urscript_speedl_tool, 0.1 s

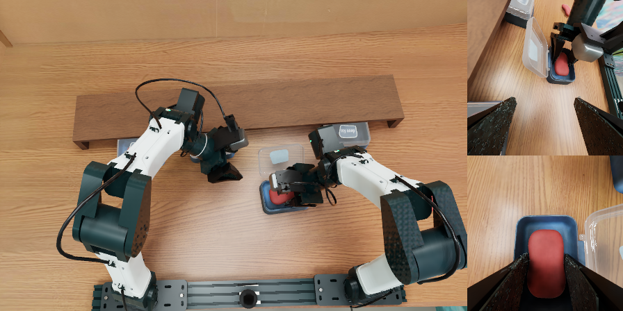R 135 878 223, -51 85 -8, -14 2 99, 50. L -1 806 284, 72 68 -14, 13 -32 -94, 81. Camera 903, -1 94 35, 100 1 0

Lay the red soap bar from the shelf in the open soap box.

speedl(in_tool([0.011, -0.002, -0.001, 0.00, 0.00, 0.00]), a=5) # right
rq_move(121) # right
speedl(in_tool([0.000, 0.000, 0.000, 0.00, 0.00, 0.00]), a=5) # left
rq_move(26) # left
